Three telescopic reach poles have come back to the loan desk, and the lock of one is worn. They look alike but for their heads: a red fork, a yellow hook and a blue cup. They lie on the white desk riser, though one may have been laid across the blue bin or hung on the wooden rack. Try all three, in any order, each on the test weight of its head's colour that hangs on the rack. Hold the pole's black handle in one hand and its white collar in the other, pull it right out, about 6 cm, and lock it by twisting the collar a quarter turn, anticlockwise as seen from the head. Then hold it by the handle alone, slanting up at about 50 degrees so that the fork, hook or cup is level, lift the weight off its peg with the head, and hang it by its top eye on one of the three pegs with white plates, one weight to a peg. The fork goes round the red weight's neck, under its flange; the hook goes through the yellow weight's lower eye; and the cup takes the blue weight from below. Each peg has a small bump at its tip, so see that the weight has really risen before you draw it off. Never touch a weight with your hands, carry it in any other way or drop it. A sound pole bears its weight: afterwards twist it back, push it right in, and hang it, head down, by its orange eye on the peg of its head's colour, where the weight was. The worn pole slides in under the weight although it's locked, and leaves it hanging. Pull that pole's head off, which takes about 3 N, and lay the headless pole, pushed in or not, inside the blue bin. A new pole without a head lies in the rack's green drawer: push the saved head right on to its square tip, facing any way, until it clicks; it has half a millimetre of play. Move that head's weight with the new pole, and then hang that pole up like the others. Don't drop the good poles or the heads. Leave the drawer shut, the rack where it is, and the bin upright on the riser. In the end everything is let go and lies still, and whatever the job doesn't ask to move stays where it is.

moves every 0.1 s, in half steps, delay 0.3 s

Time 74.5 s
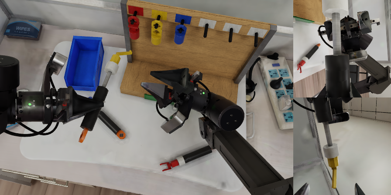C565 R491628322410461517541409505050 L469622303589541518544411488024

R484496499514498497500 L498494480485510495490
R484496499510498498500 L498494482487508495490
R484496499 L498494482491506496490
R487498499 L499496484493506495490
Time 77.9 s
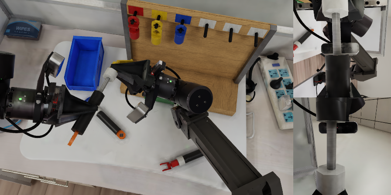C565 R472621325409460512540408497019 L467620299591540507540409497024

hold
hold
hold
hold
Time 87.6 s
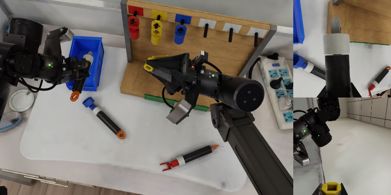C565 R491611321405472513529404502019 L452651336553580528585447491024

R536482486 L474536563510496529490
R534484489 L476536558510496527490
R530484488 L475536556510494529490
R526484488 L476532558510494529490
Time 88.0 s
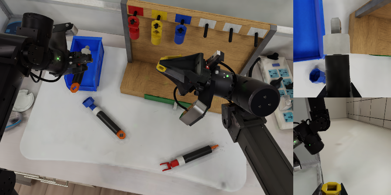C565 R499608319405472513529404502019 L447660348537587534593464491024

R524486489 L477530556510496527490
R515490493 L483518536506496517490
R507494496 L486510530506496517490
R504496499 L486508530508496517490
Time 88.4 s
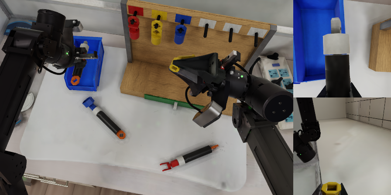C565 R504606317405472513529404502019 L444667357523590537597479492024

R506496499 L485514526506498517490
R504496501 L487510525505498515490
R504496501 L488504523505496513490
R502496502 L492502518504496511490
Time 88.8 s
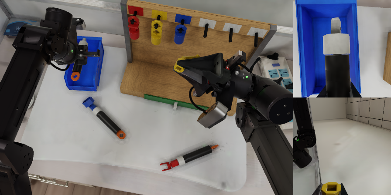C565 R506605317405472513529404502019 L441672363512591539599490492024

L490502512504498511490
L490502512504498507490
L491502514503498505490
L491502514
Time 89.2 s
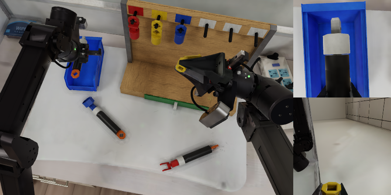C565 R507604317405471513529404501019 L440675366506592540600497493024

L492498510
L493494508
L495494505
L495496503
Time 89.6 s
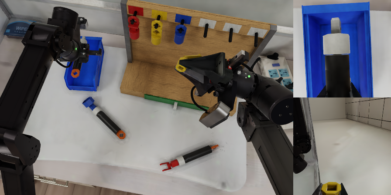C565 R507604317405471513529404501019 L439676368504592540600498493024

L495496503
L495496503
L497496503
L498496502
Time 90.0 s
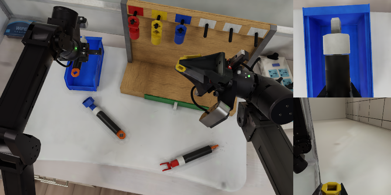C565 R507604317405472513529404502019 L439676368504591540600498493024

L498496500
hold
hold
hold
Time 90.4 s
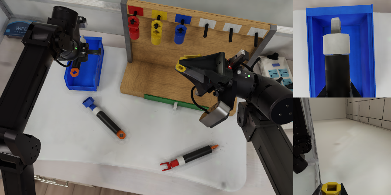C565 R507604317405472513529404502019 L438676369503591541600500494024

hold
L501524504504500499490
L503552505506500499490
L504540509506500499490
L505532513
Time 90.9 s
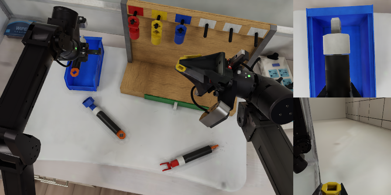C565 R507604317405471513529404502019 L438677369502591541600500494024

L503530514
L502536510
L502532508
L501526506
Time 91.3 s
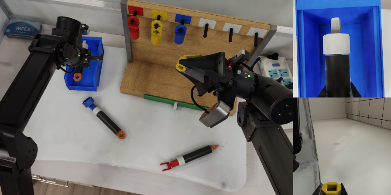C565 R507604317405471513529404502019 L438684369503590543600500494024

L499526506
L500524508
L500524508
L499524506
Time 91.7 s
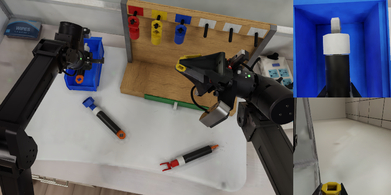C565 R507604317405471513529404502019 L439690370503590544600500494024

L499522504
L501516506
L502510508
L501508506500500500514
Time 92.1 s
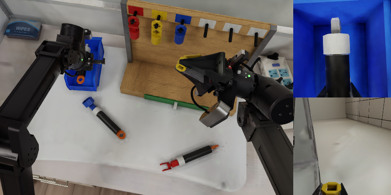C565 R507604317405471513529404502019 L439693371503590544600500494024

L500506502498500500507
L500506502
L500506500
L499510496
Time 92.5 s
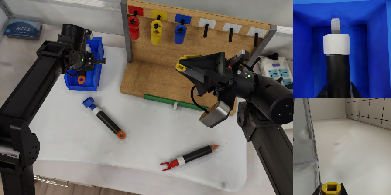C565 R507604317405471513529404502019 L439694372503590544600500494028

L499508496
L500504498
hold
hold
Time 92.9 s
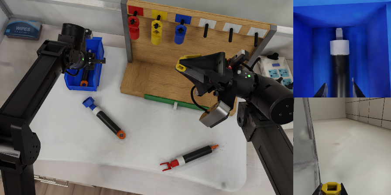C565 R507604317405471513529404502019 L439694373503590544600500494031

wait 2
L500468500
L500434500
L506424491
L510436481
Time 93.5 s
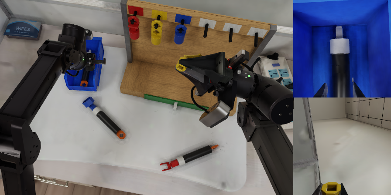C565 R507604317405471513529404502019 L439694373503590543600500494031

L530466459502504500509
L544482446510506498509
L544488458513506495505
L546486468515504495500
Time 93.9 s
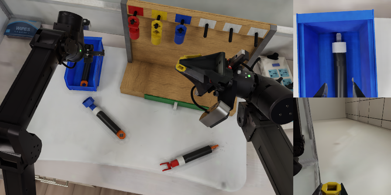C565 R507604317405471513529404502019 L440682372503590544600500493031

L547492461514502497500
L554498454514502497500
L539492473512502498500
L538492476512500498500
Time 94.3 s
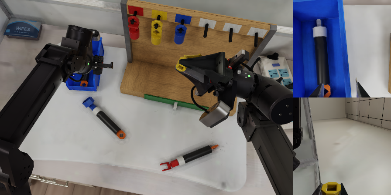C565 R507604317405471513529404502019 L449681361506588548599500488039

L544496466512500498500
L558498457512502498500
L542494475509502496500
L538494478509500496500
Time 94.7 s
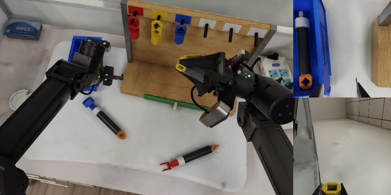C565 R507604317405471513529404502019 L457682354507585552599500486039

L547496470510500498500
L563498460510502498500
L542496475507500496500
L538494478507498496500
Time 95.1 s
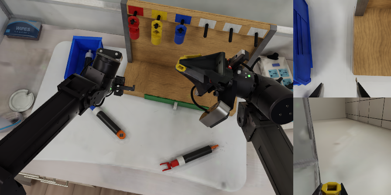C565 R507604317405471513529404502019 L466682347509583555599500484039

L548494474510498498500
L565498462510500498500
L542498475507500496500
L539500480505498497500
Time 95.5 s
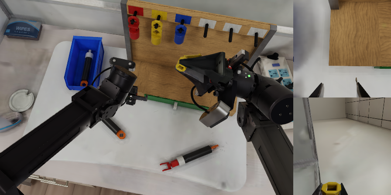C565 R507604317405471513529404502019 L476683341510581558598501482039

L548502474508498498500
L566502464508500498500
L544500478505500497500
L539498482505498497500
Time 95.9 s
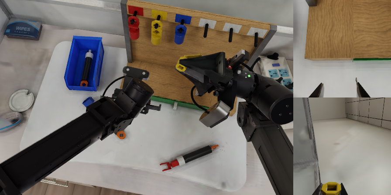C565 R507604317405471513529404502019 L484683336512579561598500480039

L550496477508498498500
L562500466508500498500
L544500474
L530500486506498499500
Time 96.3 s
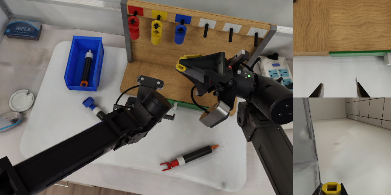C565 R507604317405471513529404502019 L494684330513577563598501479039

L528498488506498499500
L532500485
L526498486506498499500
L516498490
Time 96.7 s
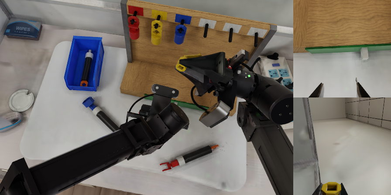C565 R507604317405471513529404502019 L503684325514575565597501477039

L515498493
L513498493
L511500494
L511500494
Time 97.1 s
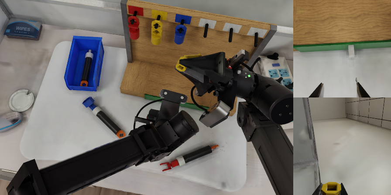C565 R507604317405471513529404502019 L509684321515573566597501477039

L511500494
L505498495
hold
hold
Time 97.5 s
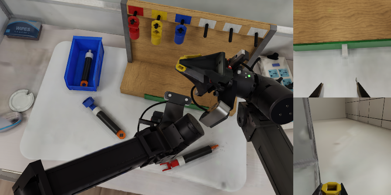C565 R507604317405471513529404502019 L512685320515573567597501477039

hold
hold
hold
hold
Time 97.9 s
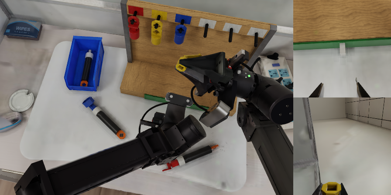C565 R507604317405471513529404502019 L513685319515573567597501477039

hold
L509518523504502499500
L517538543505502497500
L515534540
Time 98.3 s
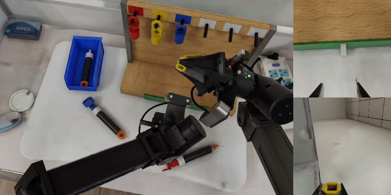C565 R507604317405471513529404502019 L512684320514573567597502478039

L514536538503502497500
L521540541503502495500
L520546547
L515540544
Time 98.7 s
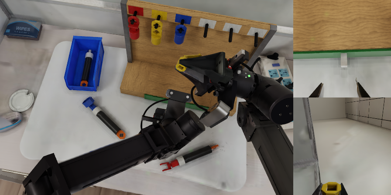C565 R507604317405471513529404502019 L514690325514571569598502479039

L515524532
L513518524
L509512512
L503508505500502500500
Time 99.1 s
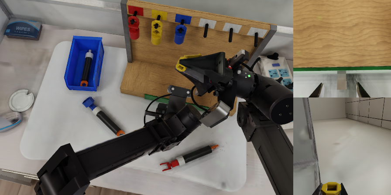C565 R507604317405471513529404502019 L516698334514570570598501479039

L502504502500502500461
L502502502500502500461
L502500502502502500475
L499500504502500502490
